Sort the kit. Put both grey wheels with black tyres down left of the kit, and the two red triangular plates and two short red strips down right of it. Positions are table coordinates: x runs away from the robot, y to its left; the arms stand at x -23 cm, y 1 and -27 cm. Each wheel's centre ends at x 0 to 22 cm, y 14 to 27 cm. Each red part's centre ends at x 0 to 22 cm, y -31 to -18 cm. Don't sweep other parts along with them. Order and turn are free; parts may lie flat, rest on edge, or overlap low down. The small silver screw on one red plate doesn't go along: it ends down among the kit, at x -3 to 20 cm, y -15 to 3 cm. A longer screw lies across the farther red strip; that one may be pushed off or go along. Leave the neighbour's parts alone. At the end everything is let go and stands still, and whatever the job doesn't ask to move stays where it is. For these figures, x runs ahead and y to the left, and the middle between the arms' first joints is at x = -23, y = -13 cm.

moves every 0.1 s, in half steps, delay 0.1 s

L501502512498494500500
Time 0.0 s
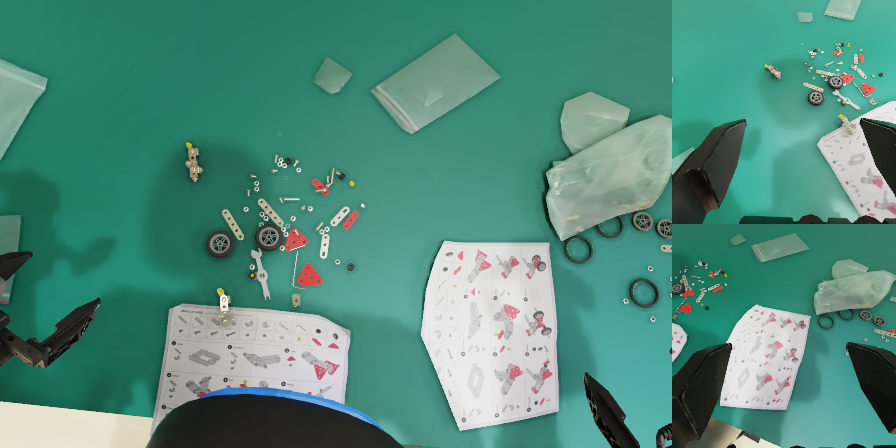C574 R561631253476556579597506525082e555630194 L432633274542559569586499449082e423634215

L505504524494488503500
L513514547490482505464
L521524564488478505464
L535552565490478503479
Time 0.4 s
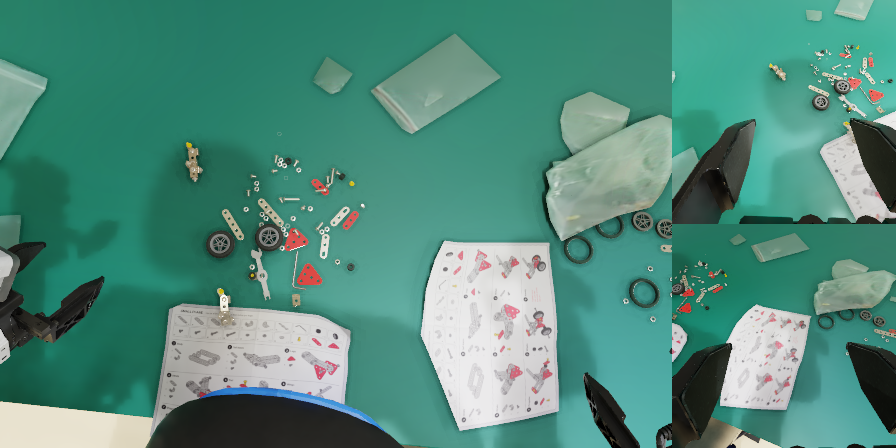C574 R561631253476556579597506525082e555630194 L435635281536562570590498456050e422634221

L530544535487480505500
L544550532485480506500e488486521
L563558521483478506500e496496523
L592572514484474500500e514514519
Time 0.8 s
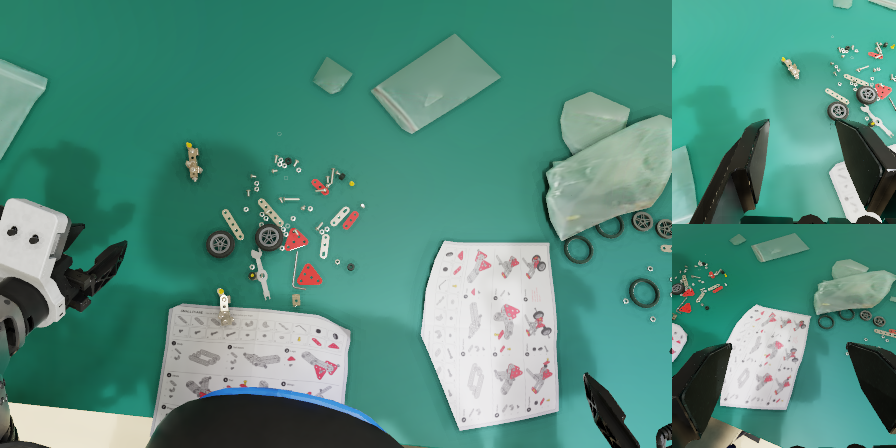C574 R561631253476556579597506525082e555630194 L438646288522568570595501469047e424637227

L604584499484472500500
L603594489484470498500
L586586491486474500500e556544500
L562572499491478507500e552534500
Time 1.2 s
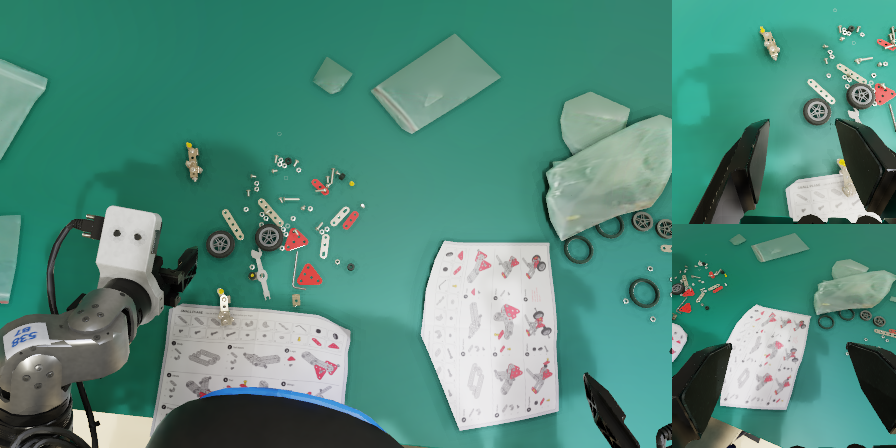C574 R561631253476556579597506525082e555630194 L455662288511575565599498485047e431643228

L539550508493480507500
L529536509494482505500
L513514509498490504500
L507502505
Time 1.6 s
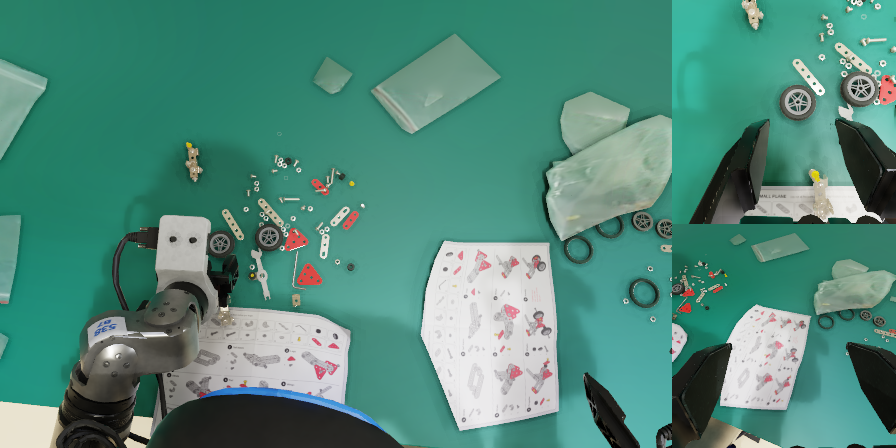C574 R561631253476556579597506525082e555630194 L460670288501579561600501497047e437647228

L505494506
L505492508
L505492506
L505492506
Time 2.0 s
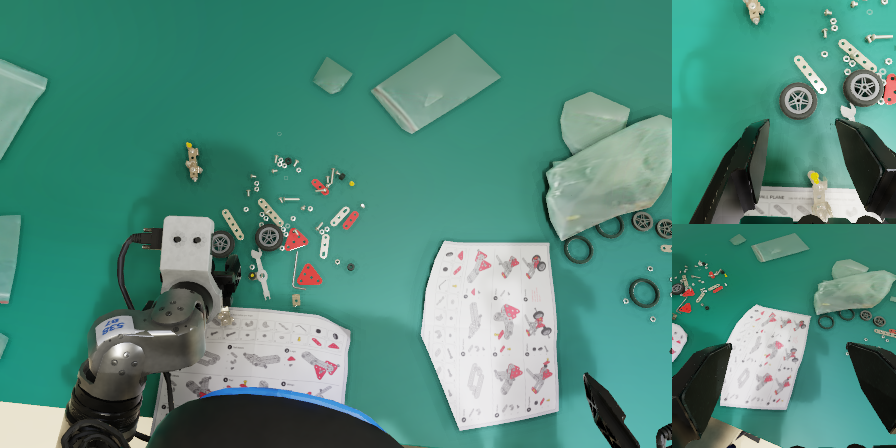C574 R561631253476556579597506525082e555630194 L460670288501579561600501497047e438647229

L505492506
L505494506
L502496502
hold
hold
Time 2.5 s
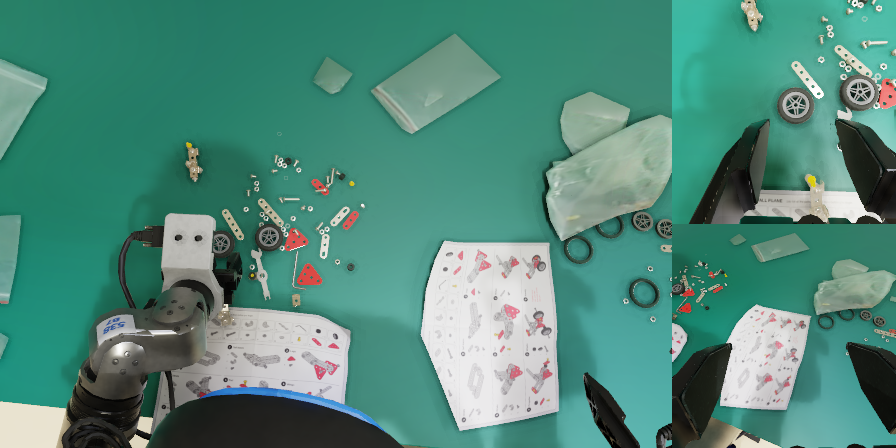C574 R561631253476556579597506525082e555630194 L461669289501578562600501497047e438647229

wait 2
L501504506
L499508512
L496518523
L495528529
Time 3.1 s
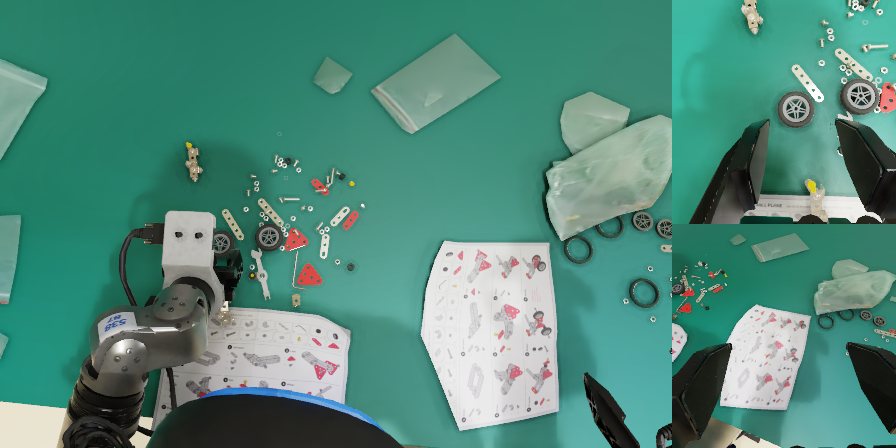C574 R561631253476556579597506525082e555630194 L461670291501578563600501497047e438647230

L495532525
L494534517
L495528509
L494526505
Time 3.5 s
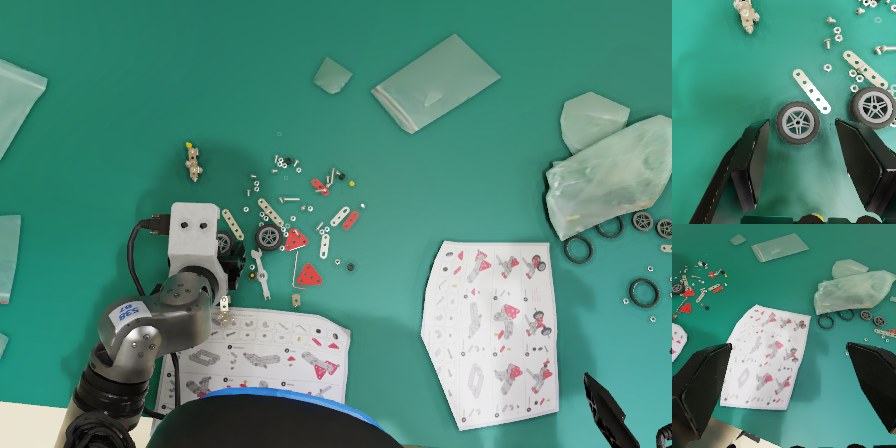C574 R561631253476556579597506525082e555630194 L461676294501578562600501497047e438647231

L496518502
L496512502
L496506500500500502481
L496504500500500502481
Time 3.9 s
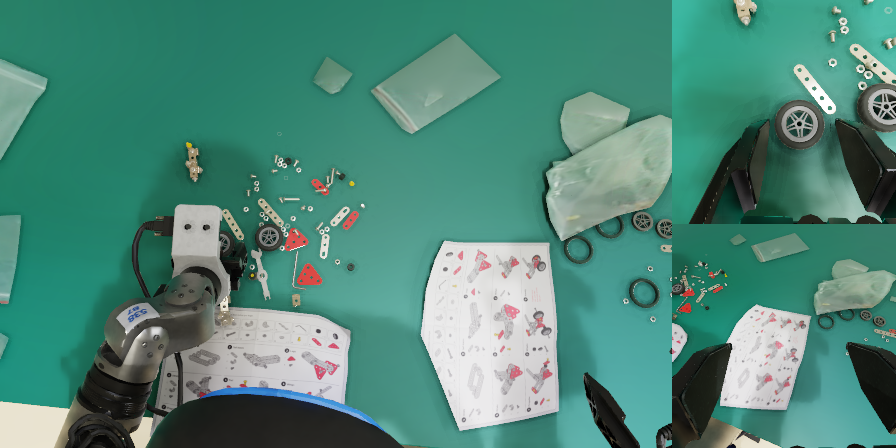C574 R561631253476556579597506525082e555630194 L461678294501578562600501497038e438647231

L494502501500500502490
L494502501500500502494
L494502499498500502494
L496502498498500502494
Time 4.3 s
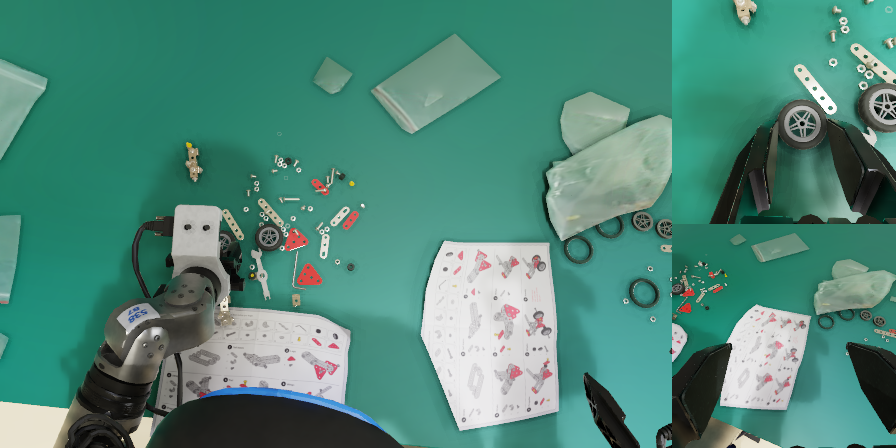C574 R561631253476556579597506525082e555630194 L461678294501578563600501497034e438647231

L498494498498500502504
L498484500
L500466500
L506450501
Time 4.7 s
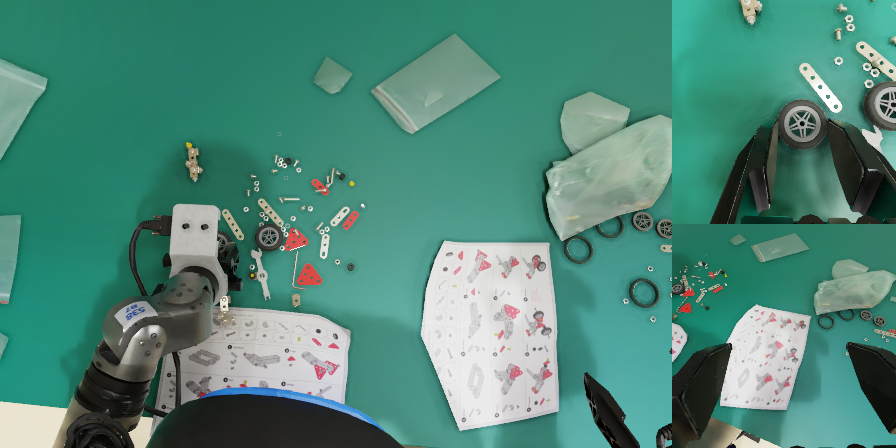C574 R561631253476556579597506525082e555630194 L460676294499579562600503497034e438647232

L506464499
L506482497
L504494500
L506496501
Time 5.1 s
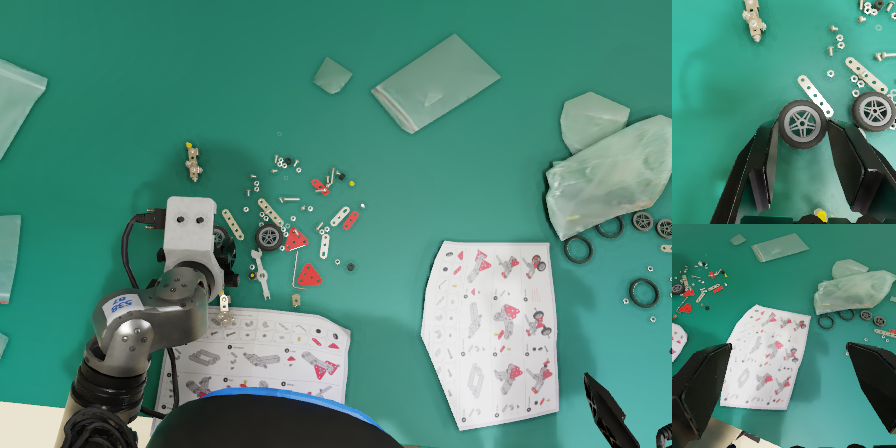C574 R561631253476556579597506525082e555630194 L460672294500579562600503497034e439647233

L506496501
L506496501
L504498500
hold
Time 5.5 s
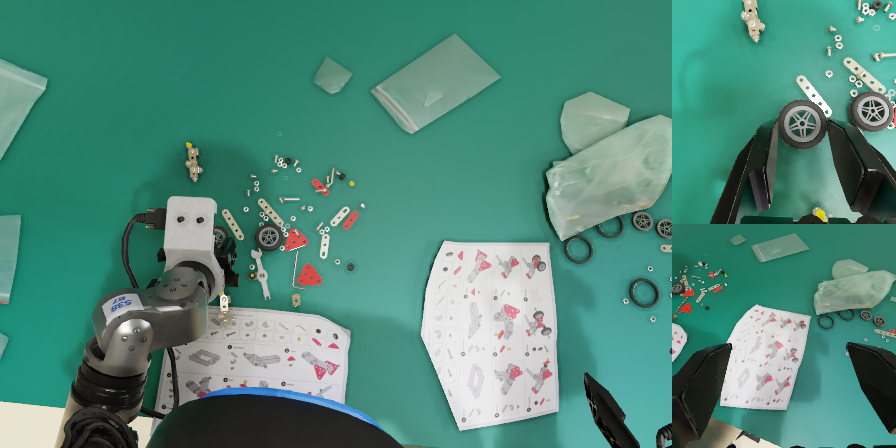C574 R561631253476556579597506525082e555630195 L460672294500579562600502497034e439647233

hold
hold
R500502514498494498500 L488496501
R501506526496490496500 L476492505
R490514553493484493500 L446490506
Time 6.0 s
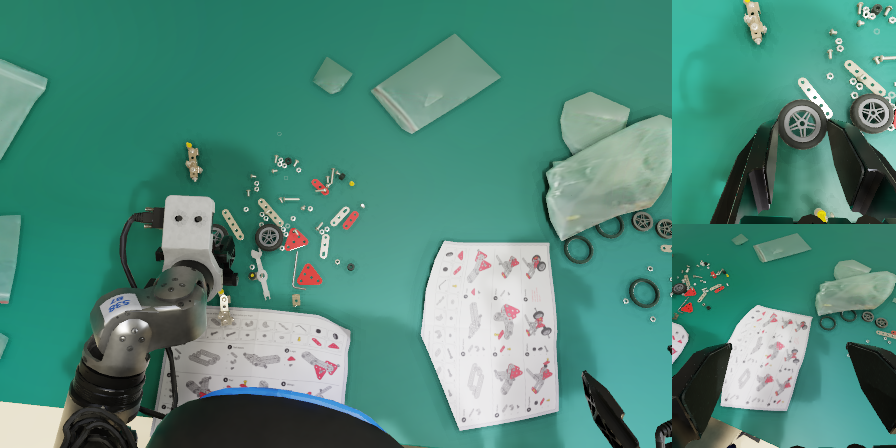C574 R561632255473557578596506529082e557630197 L458671295500578562600502497034e436646233

R480524573491482493500 L422488508
R449538584489480491460e527498563 L389492514
R424552583487478491460e516504573 L375496517
R393558572487474491460 L376514521
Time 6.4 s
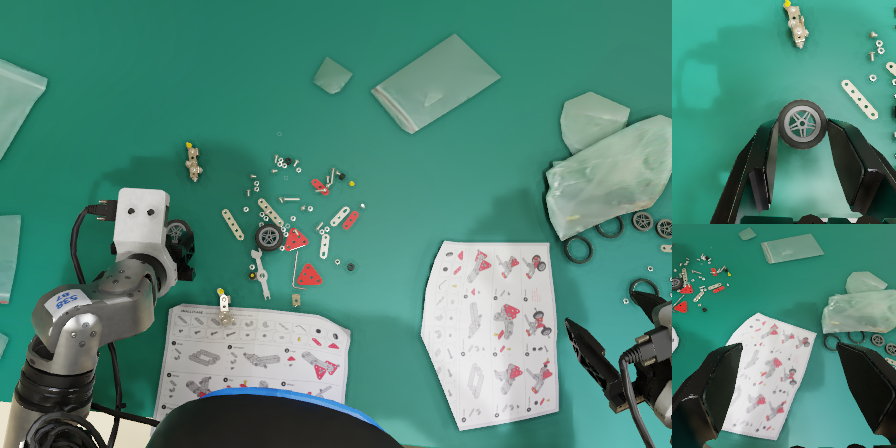C574 R554636270467562572592502540048e561630208 L442670296501579561600502495034e428640231

R384558565487474491469 L390528522504496500500
R379560553485474490482 L425536516504496500500
R380562547487474487494 L453538511
R378564539487474487500 L477528507
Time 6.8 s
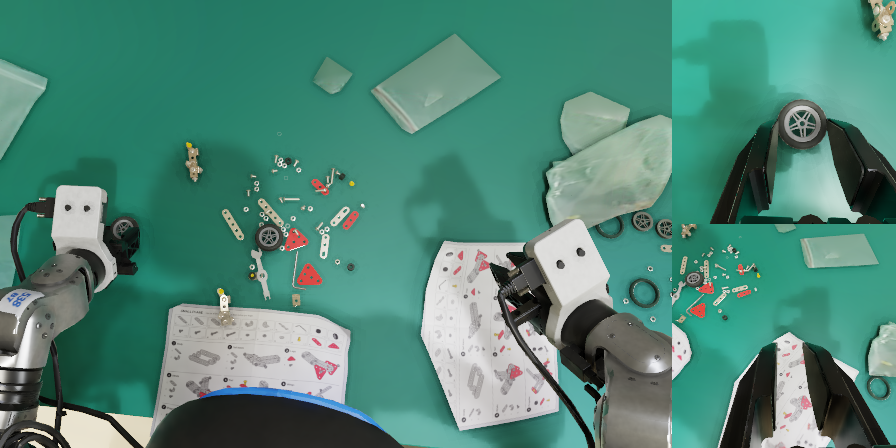C574 R532645281459567561584501555017e557634224 L429676298502579562600500496034e422635229

R379564537487476487500 L482520502
R379562537488476485500 L486506503502498504516
R381564537490476485500 L488502501502498504516
R383566537492474485500 L488500501500498504510
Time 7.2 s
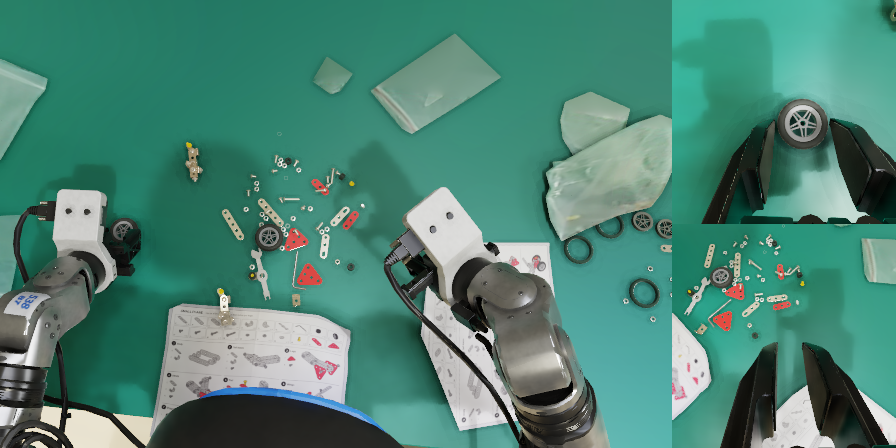C574 R510657287454574549575502567017e547637237 L428678298502578562600500497048e422635229

R385566539495474487500 L488498501
R401560537495476487500 L488498501
R415556535495478488500 L488498501
R441540529497480490500 L488498501
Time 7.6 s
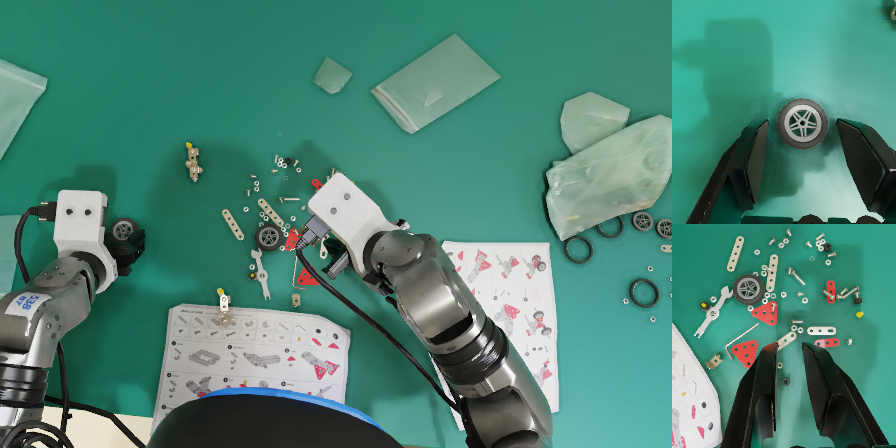C574 R492668293453580537564502576017e536636245 L428678298502578562600501497049e422635229

R456526521499482492500 L492498501
R475508515504488496500 L494498501
R483496510504492500500
R487486509506496501500
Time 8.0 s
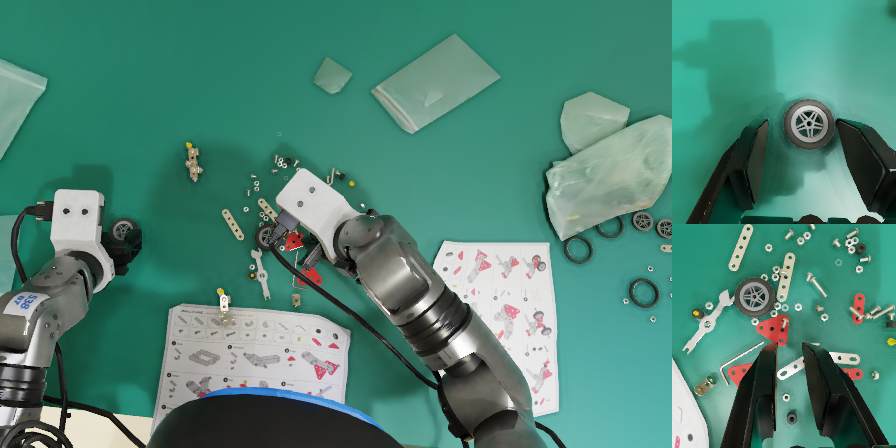C574 R488674294454583531559503580017e532635249 L427678298500578562600501497049e422635229

R491484509506496501500
R491482511508496501500
R489482511508496501500
R491486509506498501500
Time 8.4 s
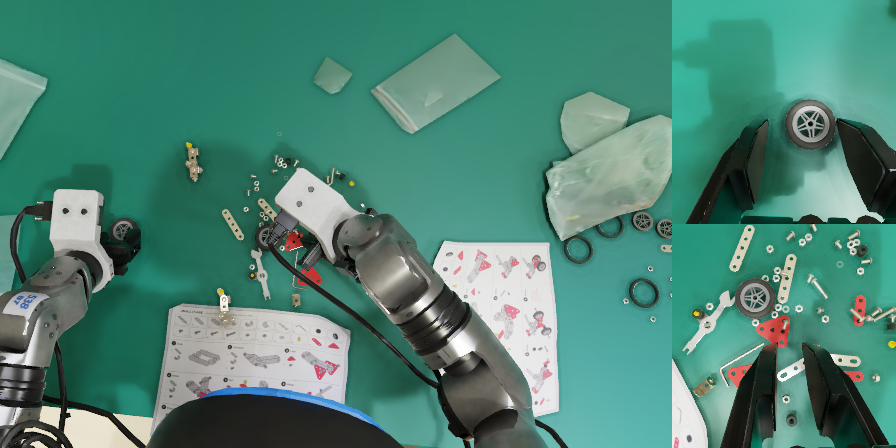C574 R488673295454583532559502581017e532634249 L427678298500578562600502497049e422635229

R494490505
R496494502
R498496502
hold
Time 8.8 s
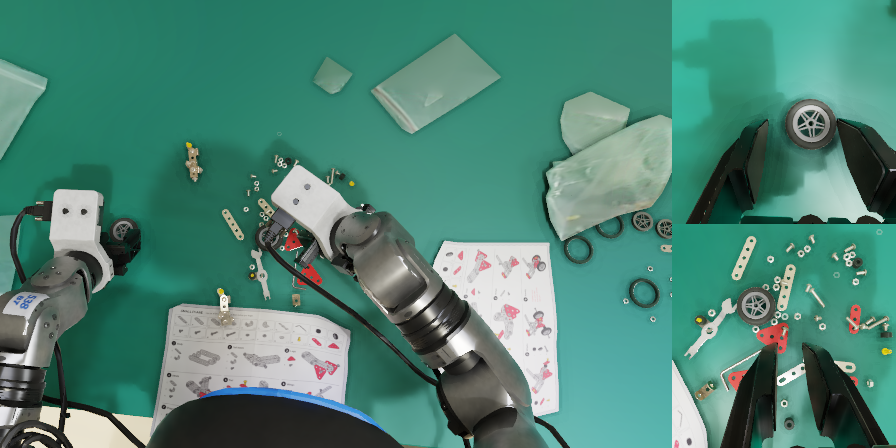C574 R487672295453582533558501581017e531634249 L427678298500578562600502497049e422635229

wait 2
R496504502502506498500 L502490500
R490508505502512498500 L502480500
R485522508502520496500 L504460500
R489538509501528494500 L504446502
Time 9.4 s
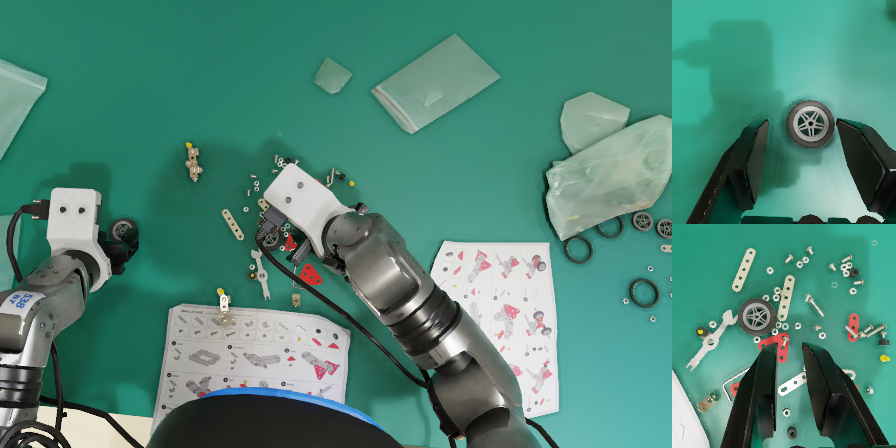C574 R484672296455581537562499578017e528635248 L427675298500578562600502497049e421634229

R493542507503528492500 L506450499
R501540506505526491500 L508462499
R504532504503514494500 L506478501
R504526500502506496500 L506488501
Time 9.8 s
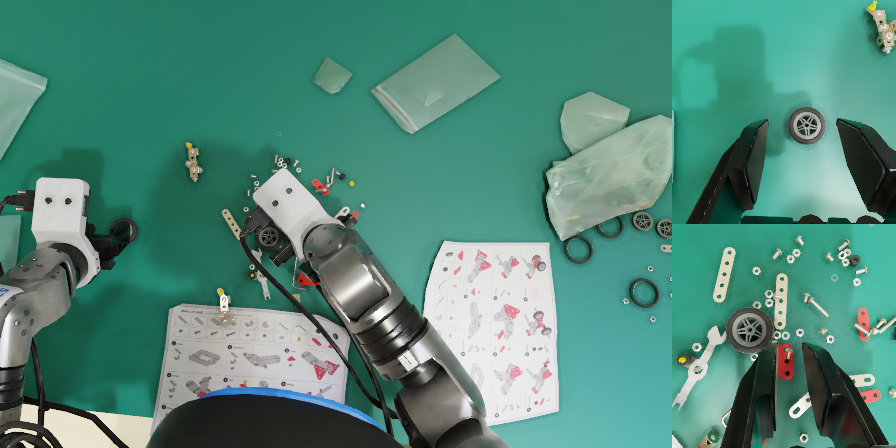C574 R483678298464582545573495568017e522637246 L427668298500579562600502497049e420632230

R504518498 L504496502
R501516494 L506496503
R497510494 L504498504
R497510494 L504498502
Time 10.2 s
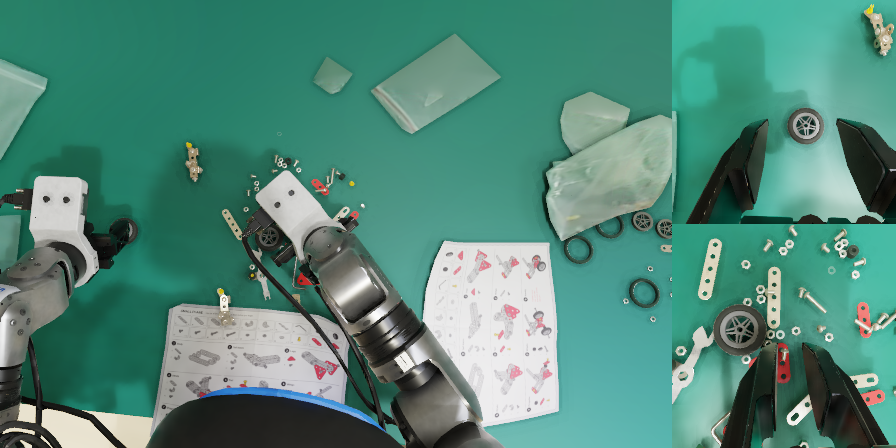C574 R483680298465581546574494567017e521638245 L427668298500578562600502497049e420632230

R497508492498498500483
R497506492498498500483
R497506492
R497506494
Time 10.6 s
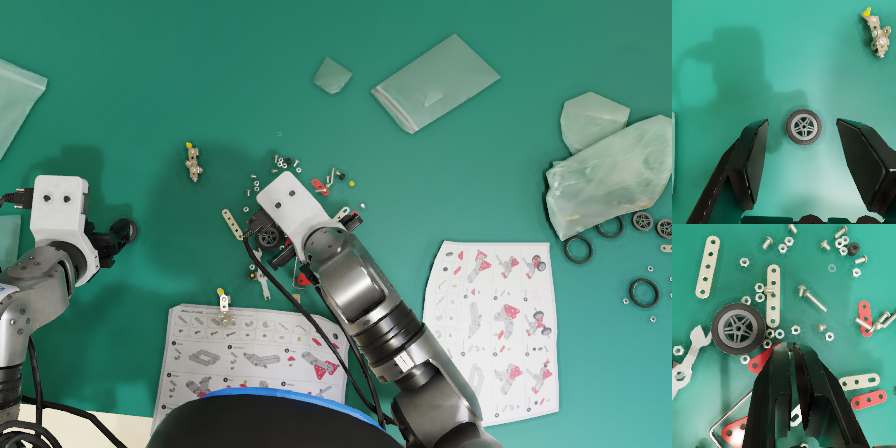C574 R483680298465582546574494567004e521638245 L427668298501578562600501497049e420632230

R497504494
R497498494
R498490496
R498482496
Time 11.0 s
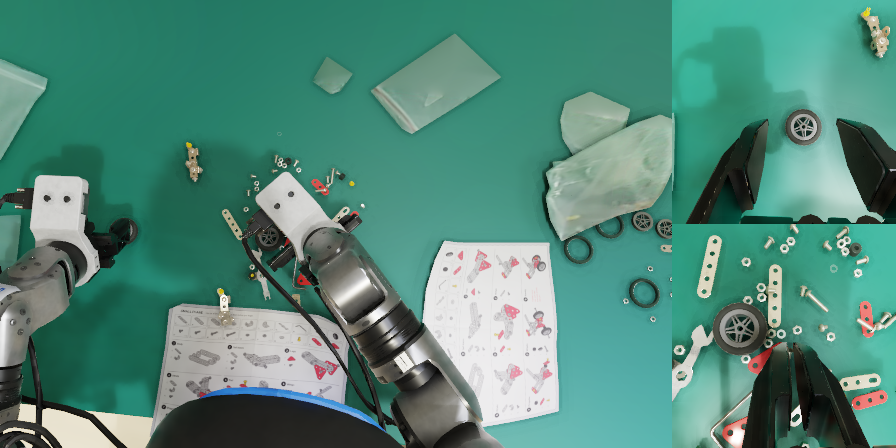C574 R483680298465582546574494567004e521638245 L427668298501578562600501497049e420632230

R498474500
R498478504
R498486504
R498494502
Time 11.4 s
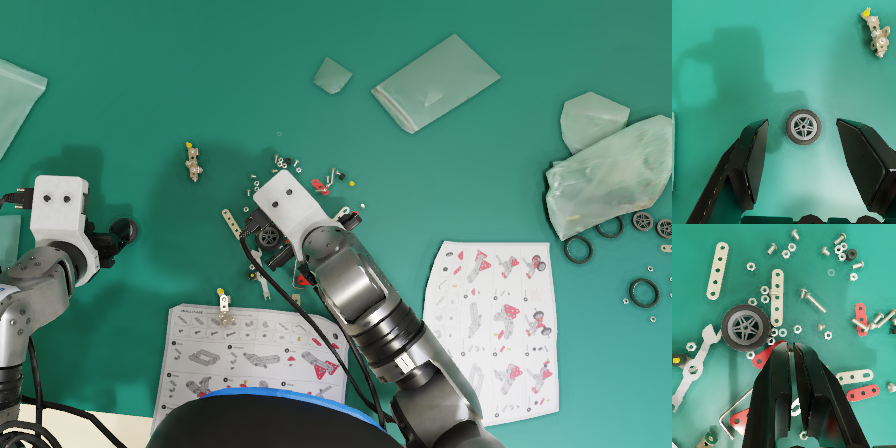C574 R483678297466582545574494567004e521637245 L427668298501578562600501497049e420632230

R498494502
R498494502
R498494502
R498496502
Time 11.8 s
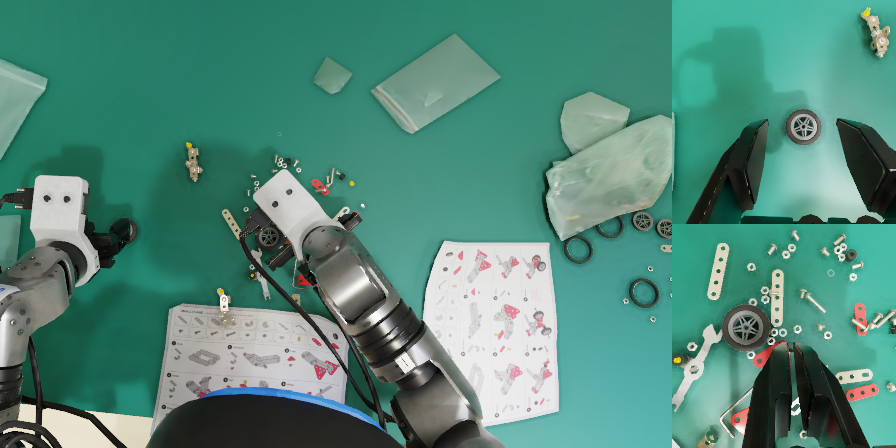C574 R483677297465582545574494567005e521637245 L427668298501578562600501497049e420632230

hold
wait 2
R507496505498500502496
R511494509
R524500516494500505496
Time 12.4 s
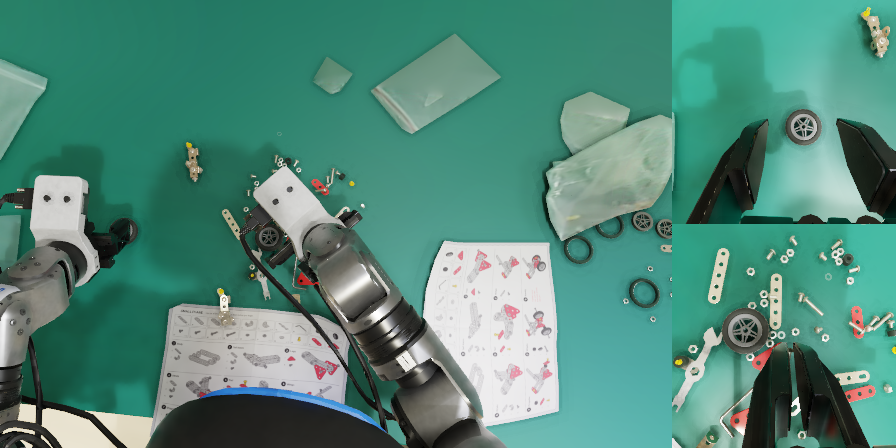C574 R483676299464582545574495568005e522637246 L427668298501578562600501497049e420632230

R536510520493500507496
R528522515495500507496
R513528509497500506496
R502524504
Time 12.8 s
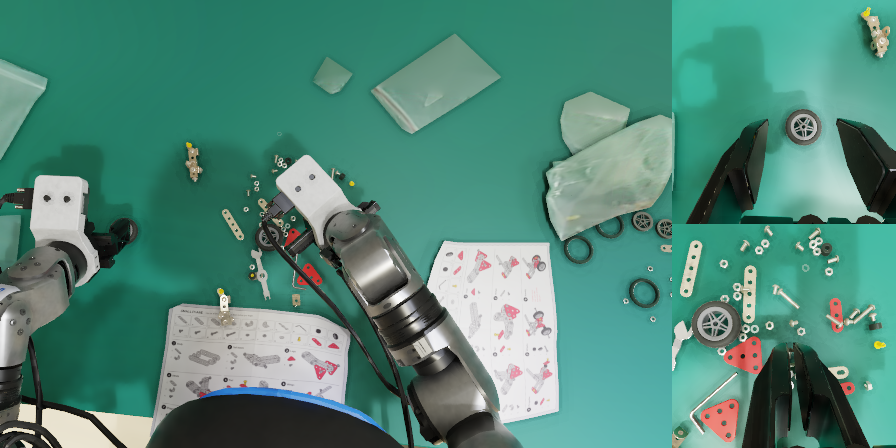C574 R488678301461582543573499568005e525636248 L427668298501578562600501497049e420632230

R504520500
R504512500498502500514
R504508500498502500511
R504506500498502498507
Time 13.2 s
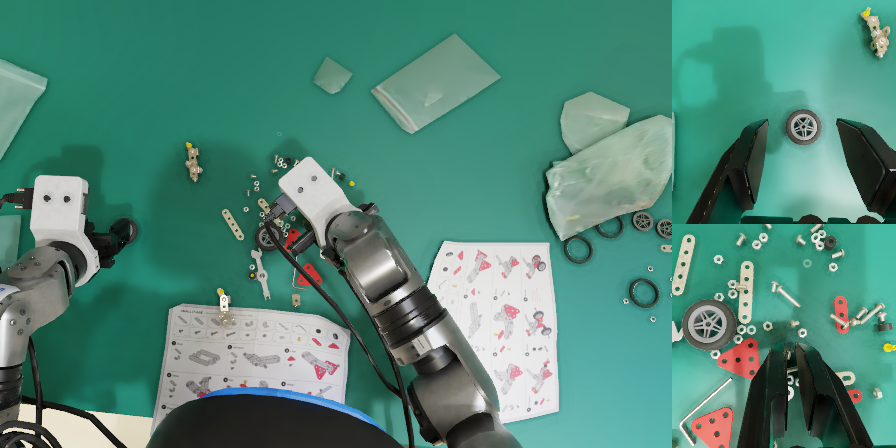C574 R488680301461582542574500568015e525636248 L427668298501578562600501497049e420632230

R504504500
R504502500
R504502502
R504502502
hold
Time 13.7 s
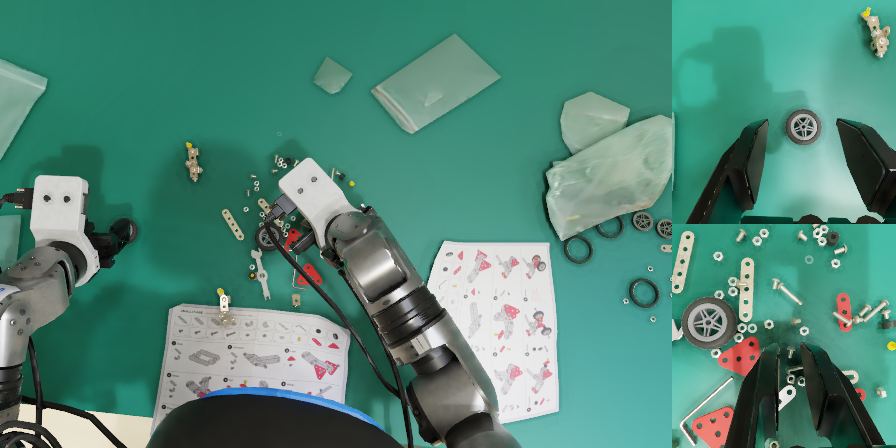C574 R488681301461582542574501567015e525636248 L427668298501578562600501497049e420632230

hold
hold
R500492500502494500500
R500484500502488500500
R495466492500466502524
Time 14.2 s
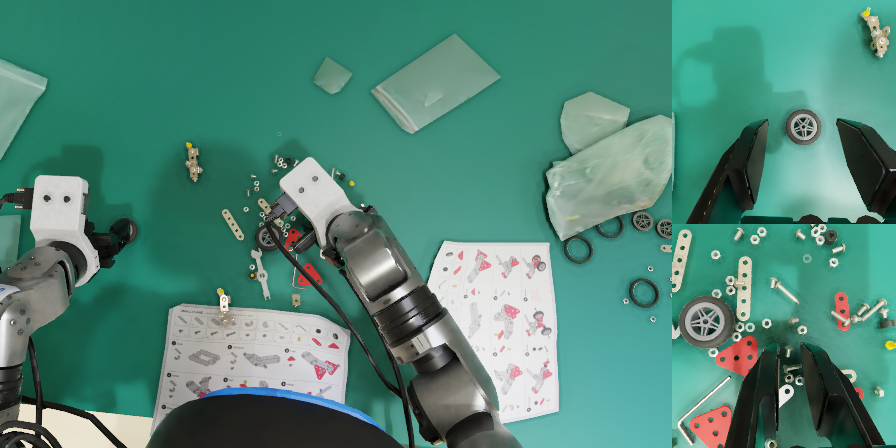C574 R489680302461582542572500569015e527635249 L427668298501578562600501497049e420632230

R490456485498448500524
R482464468498436502512
R473480451498434502500
R473494453498440502500
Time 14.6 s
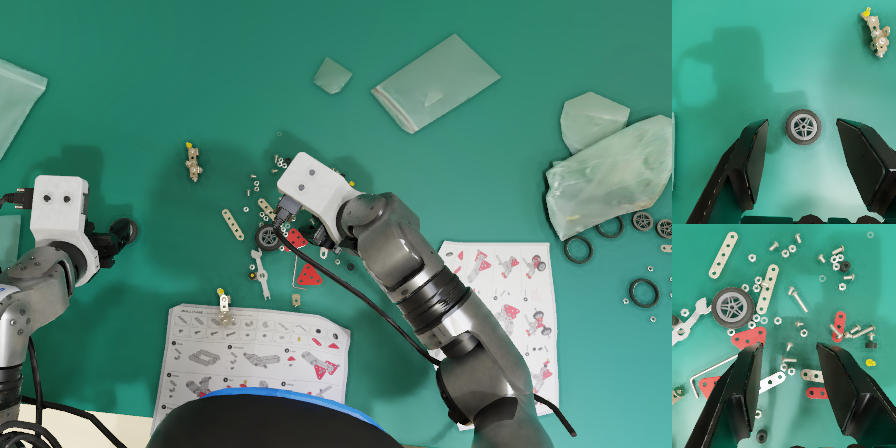C574 R488674298450582526546500589038e532631252 L427668298501578562600501497049e420632230

R480500466500450502500
R488502483500470502500
R497504494498488502500
R502500500
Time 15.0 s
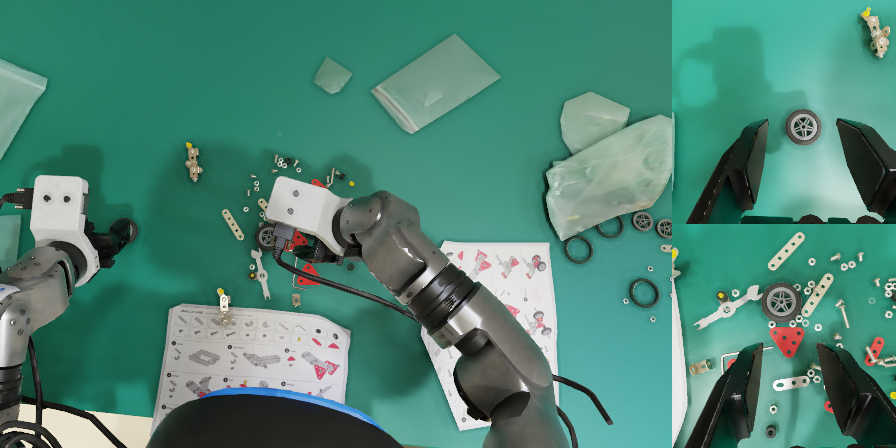C574 R486674293444582514525500597038e535630253 L427668298501578562600501497049e420632230

hold
hold
R502498504
R500498504
hold
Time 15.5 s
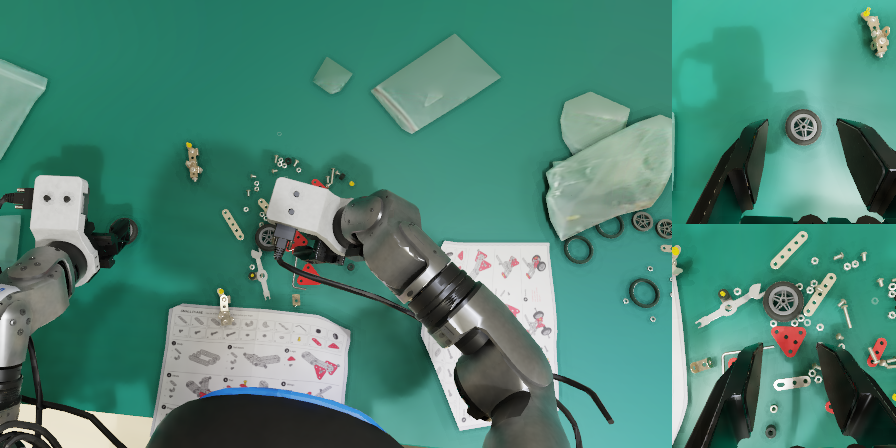C574 R486674293444582513525501597038e535630253 L427668298501578562600501497049e420632230

hold
hold
hold
R496502500
R492506501500502500500
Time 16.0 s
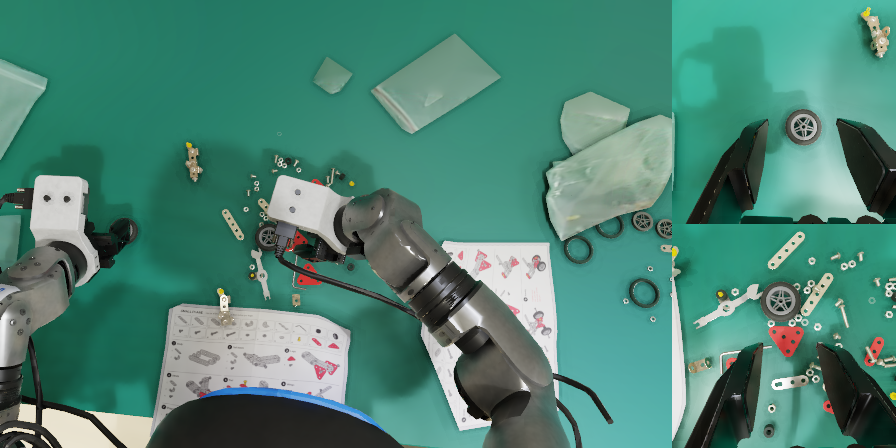C574 R486674294444582514525501597038e534630253 L427668298501578562600501497049e420632230

R486518503500504498500
R480526504502506500500
R488532503
R496532502502504498500
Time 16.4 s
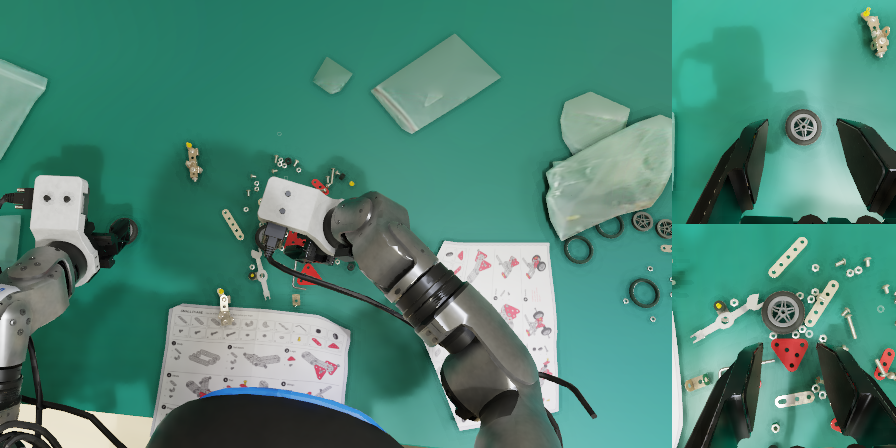C574 R482677294444581515527501596038e531630253 L427668298501578562600501497049e420632230

R502530500
R502526496
R503520494
R503514492
